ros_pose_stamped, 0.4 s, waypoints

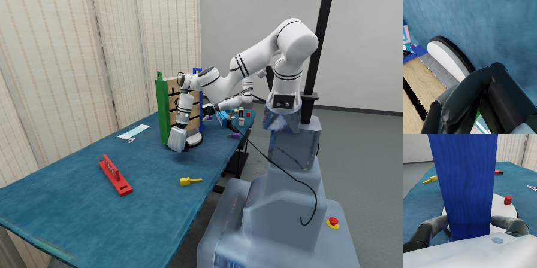R 438 -128 88, 14 96 -26, 99 -16 -5, 60, tips -4 84 135, -14 135 153, -15 87 76, -34 79 72, -51 80 66. L 423 109 36, 24 -74 -63, 23 67 -71, 5, tips 0 96 114, 21 108 145, 21 87 84, 37 78 73, 54 80 67. Camera 1 906 486, 34 -85 -40, -93 -37 -1
right_pose: {position: {x: 0.4380, y: -0.1279, z: 0.0876}, orientation: {x: -0.612, y: -0.503, z: -0.450, w: 0.412}}
right_gripper: {position: 0.0604}
right_thumb: {thumb_x: -0.0042, thumb_y: 0.0840, thumb_z: 0.1346}
right_index: {index_x: -0.0138, index_y: 0.1345, index_z: 0.1529}
right_middle: {middle_x: -0.0154, middle_y: 0.0868, middle_z: 0.0764}
right_ring: {ring_x: -0.0342, ring_y: 0.0787, ring_z: 0.0725}
right_little: {little_x: -0.0514, little_y: 0.0802, little_z: 0.0662}
left_pose: {position: {x: 0.4229, y: 0.1089, z: 0.0363}, orientation: {x: 0.059, y: 0.900, z: -0.402, w: 0.159}}
left_gripper: {position: 0.0050}
left_thumb: {thumb_x: -0.0003, thumb_y: 0.0965, thumb_z: 0.1135}
left_index: {index_x: 0.0209, index_y: 0.1084, index_z: 0.1449}
left_middle: {middle_x: 0.0212, middle_y: 0.0867, middle_z: 0.0837}
left_ring: {ring_x: 0.0370, ring_y: 0.0776, ring_z: 0.0726}
left_little: {little_x: 0.0544, little_y: 0.0803, little_z: 0.0673}

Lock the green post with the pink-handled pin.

right_gripper: {position: 0.0553}
right_thumb: {thumb_x: -0.0042, thumb_y: 0.0837, thumb_z: 0.1348}
right_index: {index_x: -0.0139, index_y: 0.1343, index_z: 0.1529}
left_pose: {position: {x: 0.4332, y: 0.1016, z: 0.0363}, orientation: {x: 0.060, y: 0.898, z: -0.406, w: 0.158}}
left_gripper: {position: 0.0038}
left_ring: {ring_x: 0.0370, ring_y: 0.0777, ring_z: 0.0725}
